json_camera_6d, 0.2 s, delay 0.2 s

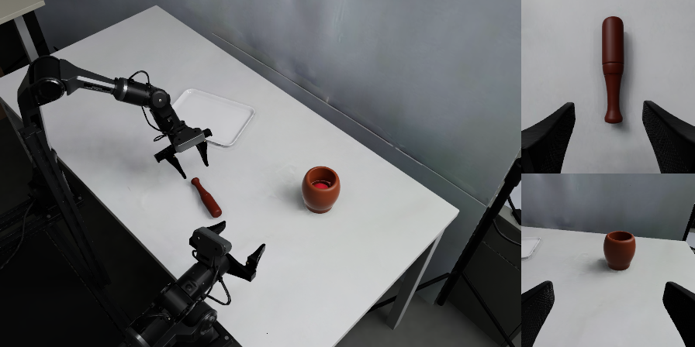R -44 143 1128, 55 -49 68, 83 43 -36, 100. L -182 -17 1390, 33 84 42, -85 46 -25, 62. Camera 1132, 0 -65 -76
{"right": {"position": [-0.044, 0.143, 1.128], "rotation": [0.114, -0.761, -0.639, 0.826, 0.430, -0.364], "gripper": 0.100}, "left": {"position": [-0.182, -0.017, 1.390], "rotation": [0.406, 0.278, -0.871, -0.852, 0.461, -0.250], "gripper": 0.062}}

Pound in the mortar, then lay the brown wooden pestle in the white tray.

{"right": {"position": [-0.044, 0.143, 1.128], "rotation": [0.114, -0.761, -0.639, 0.826, 0.430, -0.364], "gripper": 0.100}, "left": {"position": [-0.174, 0.007, 1.399], "rotation": [0.439, 0.298, -0.848, -0.858, 0.418, -0.297], "gripper": 0.042}}
